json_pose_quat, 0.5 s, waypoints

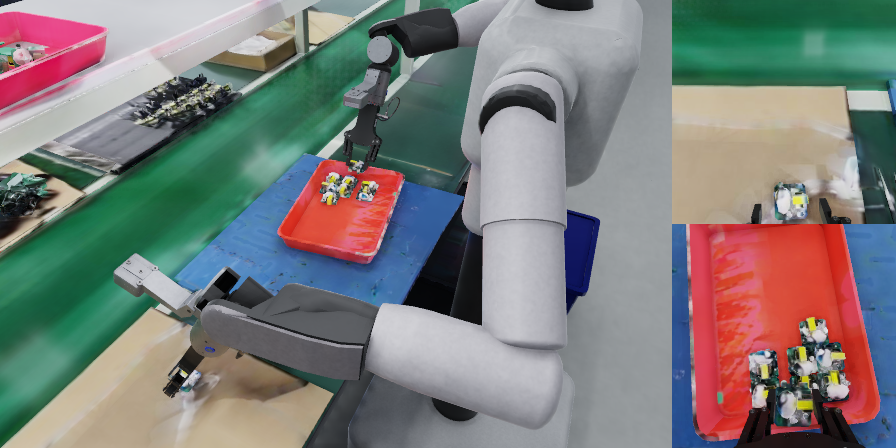R 364 -121 80, -1 49 -87, 100 3 0, 36. L 369 498 45, 51 1 -86, 4 -100 1, 61. Camera -49 784 715, 36 -68 -64, -89 -46 0
{"right": {"position": [0.364, -0.121, 0.080], "rotation": [0.182, -0.674, -0.693, -0.177], "gripper": 0.036}, "left": {"position": [0.369, 0.498, 0.045], "rotation": [0.002, -0.965, -0.019, -0.263], "gripper": 0.061}}

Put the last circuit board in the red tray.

{"right": {"position": [0.345, -0.057, 0.077], "rotation": [0.186, -0.671, -0.696, -0.177], "gripper": 0.026}, "left": {"position": [0.381, 0.501, 0.024], "rotation": [0.006, -0.965, -0.014, -0.261], "gripper": 0.054}}
